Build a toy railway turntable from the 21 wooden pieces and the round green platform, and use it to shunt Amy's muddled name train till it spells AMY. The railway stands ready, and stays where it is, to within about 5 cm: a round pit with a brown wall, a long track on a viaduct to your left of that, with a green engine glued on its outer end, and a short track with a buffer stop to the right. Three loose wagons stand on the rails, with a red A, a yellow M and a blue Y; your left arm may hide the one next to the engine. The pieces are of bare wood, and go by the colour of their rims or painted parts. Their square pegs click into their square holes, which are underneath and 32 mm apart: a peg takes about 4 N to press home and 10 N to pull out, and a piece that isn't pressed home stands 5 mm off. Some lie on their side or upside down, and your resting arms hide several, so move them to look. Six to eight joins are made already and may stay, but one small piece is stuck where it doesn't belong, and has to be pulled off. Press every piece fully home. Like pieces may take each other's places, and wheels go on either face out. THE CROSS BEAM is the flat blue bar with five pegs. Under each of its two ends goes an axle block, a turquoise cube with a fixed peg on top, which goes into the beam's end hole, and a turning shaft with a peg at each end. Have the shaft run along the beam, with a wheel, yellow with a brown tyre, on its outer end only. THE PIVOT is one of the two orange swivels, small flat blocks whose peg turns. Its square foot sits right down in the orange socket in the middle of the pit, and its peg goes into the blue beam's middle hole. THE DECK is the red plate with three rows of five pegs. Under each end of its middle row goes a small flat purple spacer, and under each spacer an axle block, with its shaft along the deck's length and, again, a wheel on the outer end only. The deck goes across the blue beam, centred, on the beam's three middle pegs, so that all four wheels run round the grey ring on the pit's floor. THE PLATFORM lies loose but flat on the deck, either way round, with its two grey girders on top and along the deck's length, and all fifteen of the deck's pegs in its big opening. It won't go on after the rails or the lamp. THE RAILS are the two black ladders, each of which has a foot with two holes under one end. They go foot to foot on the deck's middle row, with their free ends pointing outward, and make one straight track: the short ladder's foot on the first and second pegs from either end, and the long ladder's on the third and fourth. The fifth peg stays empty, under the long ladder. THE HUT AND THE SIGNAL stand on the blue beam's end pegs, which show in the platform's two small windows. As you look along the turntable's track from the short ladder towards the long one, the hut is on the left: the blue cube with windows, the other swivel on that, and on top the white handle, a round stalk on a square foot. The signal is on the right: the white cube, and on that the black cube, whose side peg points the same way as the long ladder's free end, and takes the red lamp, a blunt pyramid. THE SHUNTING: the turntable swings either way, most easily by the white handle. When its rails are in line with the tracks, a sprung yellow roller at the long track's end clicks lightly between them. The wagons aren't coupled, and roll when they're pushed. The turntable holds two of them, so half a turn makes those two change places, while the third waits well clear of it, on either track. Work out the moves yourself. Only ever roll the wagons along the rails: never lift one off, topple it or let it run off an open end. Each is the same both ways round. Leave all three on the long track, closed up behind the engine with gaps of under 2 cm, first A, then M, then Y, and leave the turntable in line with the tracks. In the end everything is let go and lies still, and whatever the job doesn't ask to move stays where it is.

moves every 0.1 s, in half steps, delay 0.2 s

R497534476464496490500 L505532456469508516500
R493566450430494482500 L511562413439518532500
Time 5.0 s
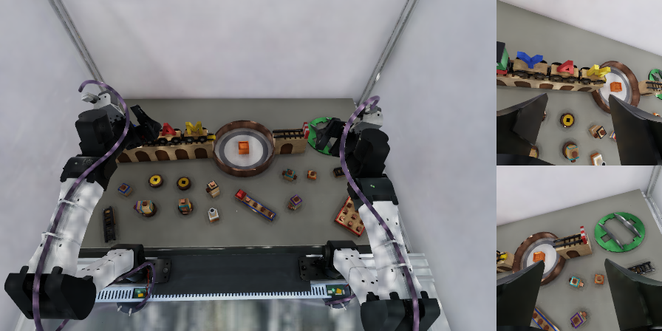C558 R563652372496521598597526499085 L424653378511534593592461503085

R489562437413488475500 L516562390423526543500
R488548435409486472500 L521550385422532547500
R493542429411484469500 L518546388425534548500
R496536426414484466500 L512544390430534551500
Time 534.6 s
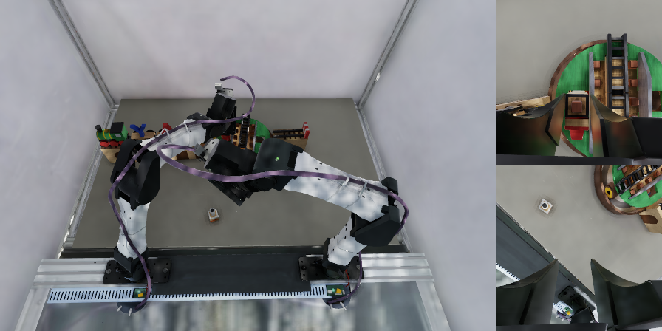C558 R494659331469582549559477577045 L481694416511561579599497489032

L461656422447506533490
L474608449465504523490
L489560478483502514490
L496526493494502508490
L502496508503500503490
L504498505
L504498505
L503504503
L503506503
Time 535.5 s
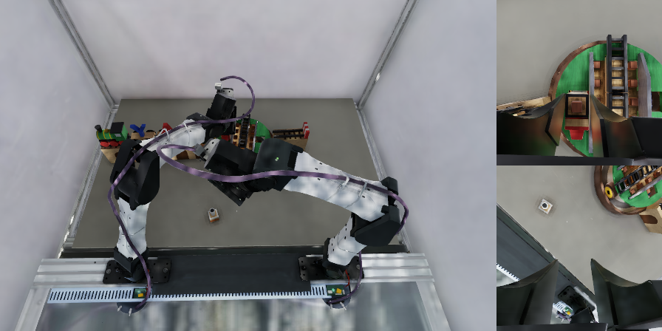C558 R494659331469582549559477577045 L481693416511560579599497488032

L503506503
L503506503
L501506504
L499508504
L499508504
L499508504
L499508504
L497508505
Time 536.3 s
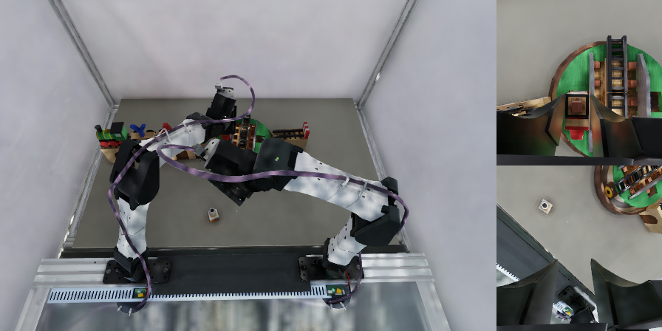C558 R494659331469582549559477577045 L481693416511560579599497488032

L497508503
L496506501
L498506501
L498506501
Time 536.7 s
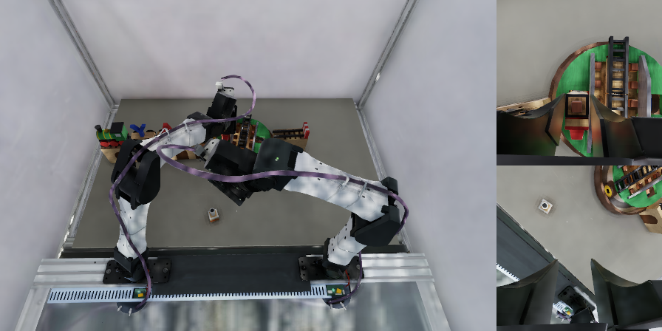C558 R494659331469582549559477577045 L481693417511560579599498488032

L493540485490502507490
L487576471477506513490
L478606455466506519490
L470636436455508524490
L461660416444508530490
L452686398435508533490
L453678397437508532490
L453678397437508532490
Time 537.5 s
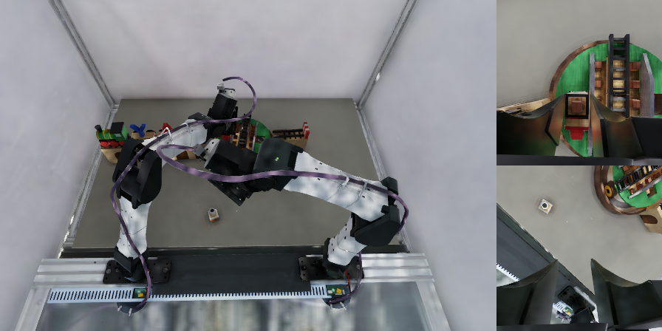C558 R494659331469582549559477577045 L482695417511561579599499487032

L470622432457506522490
L487568466478504511490
L497530484490504503490
L504492501503502497490
L504496499
L504496499
L504498499
hold
L502496499
hold
hold
L504498499
L504498499
L504498499
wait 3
R537488532494508502500 L499500498500500500515
R575476565490518503500 L497500499498500501515
R614464590488530510507 L497500499498500501514
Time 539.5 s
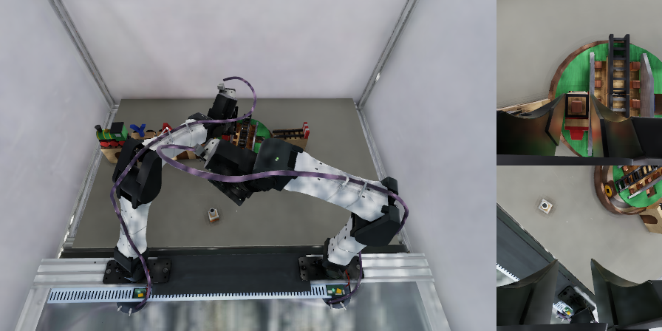C558 R494659331469582548559477577045 L482695417511560579599500486032

R633452591492534515507
R640448572496532522518 L494484475498498501500
R642456561499532523513 L489468451
R646474547501532523522 L482446430499494503500
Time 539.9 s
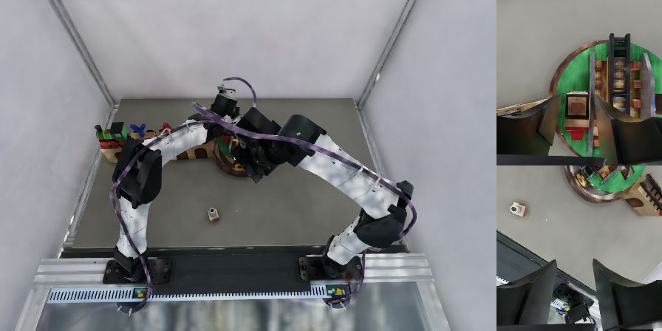C558 R514655348477583551576483562053 L482695417511561579599500486045

R646490538503534522514 L481422418502492499500
R644504526507534521518 L527418412511492496489
R641506521513534523510 L564428411517490493489
R638520507519536521507 L610470424519494492477
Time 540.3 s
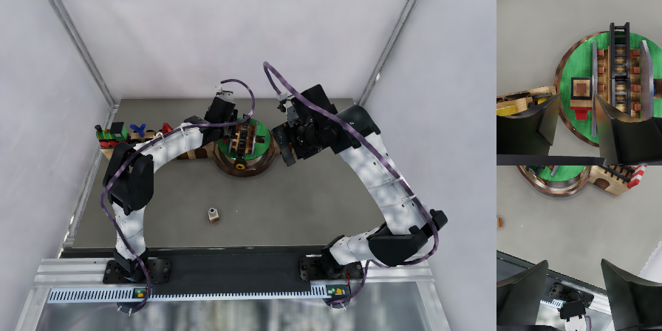C558 R541653356484581557591490540077 L480688408510559580599501487043

R635528498523538520500 L637506436516498491485
R617538485523534514500 L619536473512498492489
R601542481520532511500 L596558506507498496500
R554528492515516508500 L557558543503494497500
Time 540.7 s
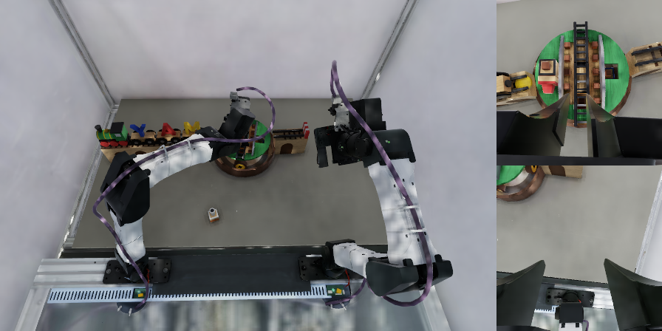C558 R568659353497577564599496510083 L499685396515551585599500483020

R520512502510504505500 L533540565503492495500
R496496514509494503500 L518508557504492492500
R488494516508492504500 L507490542506494492500
R492494513507494502500 L503484522505496494500
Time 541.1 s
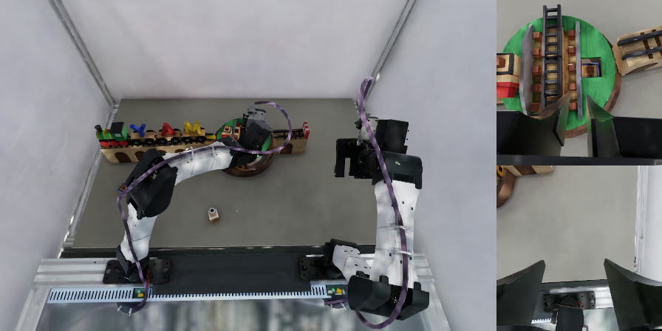C558 R576664350503575566600497499083 L506696400513552584599502484020

R492496513505494503500 L508484512503498495500
R492496513505496503500 L509488508
R493496513505496503500 L509488508
R493496511505496503500 L506492506
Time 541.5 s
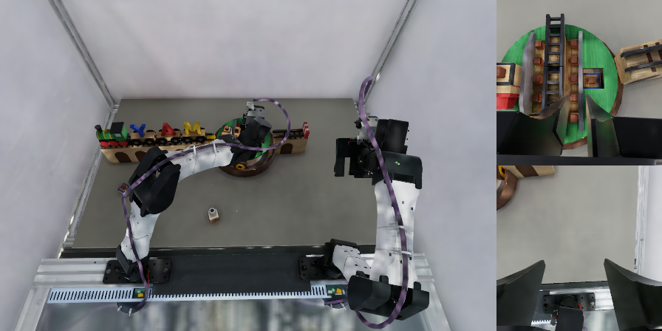C558 R576663350502575567600497500083 L506696403513551585599500485020

R494498508
R495500504 L497512499
L497514497
L497510497
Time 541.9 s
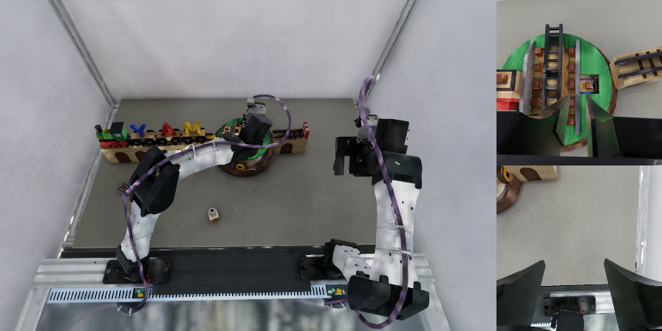C558 R575663351500573568600499501083 L507693404514549586599499485020

L497502497
hold
hold
L500496500
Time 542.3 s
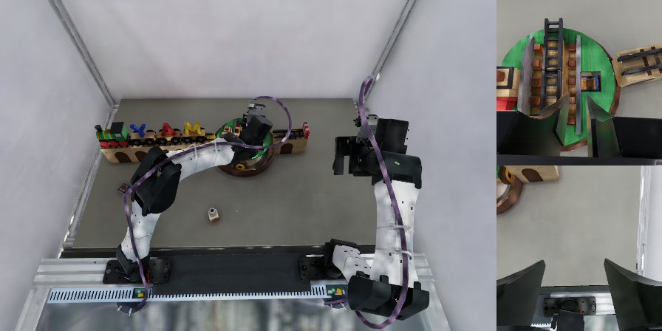C558 R575663351500573569600499502083 L507695403513551585599500485020

L500496500
L500496500
L503504516501500497500
L505512530
L506518538501498496500
L506526538
L506524527
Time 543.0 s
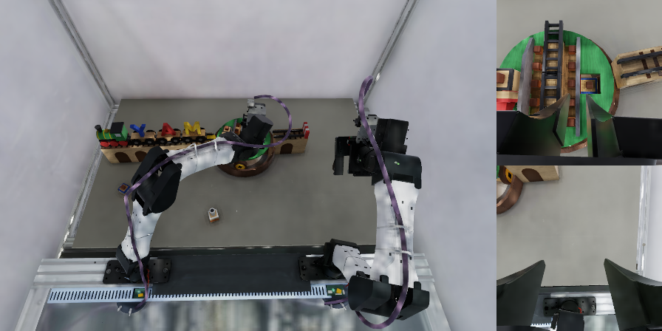C558 R575663351500573569600499502083 L507695406512550586599499487020

L511516522
L512508519
L512508519
L511512522
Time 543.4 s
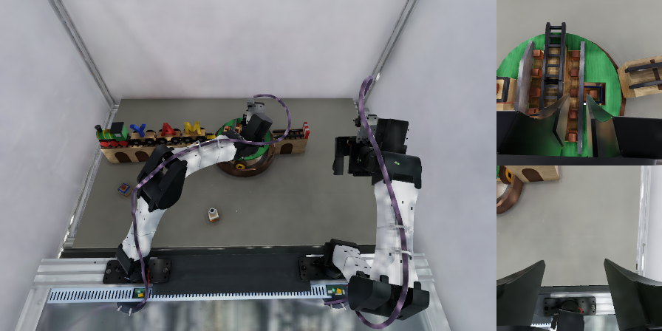C558 R575663351500573569600499502083 L507698409510551585599499488020

L509514522
L510514520
L509508516501504497500
L510504512
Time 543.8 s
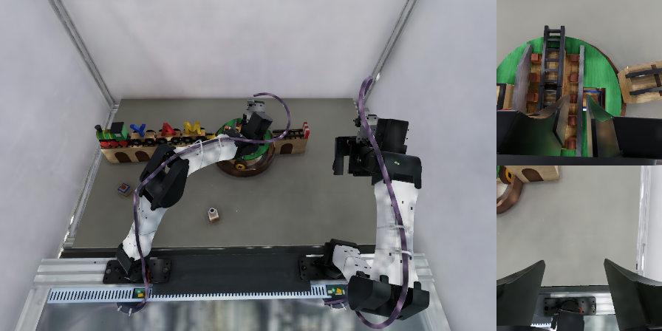C558 R575663351500573568600499502083 L507700411510551585599499489020

L511500509
L509500508
L509502508
L509502508
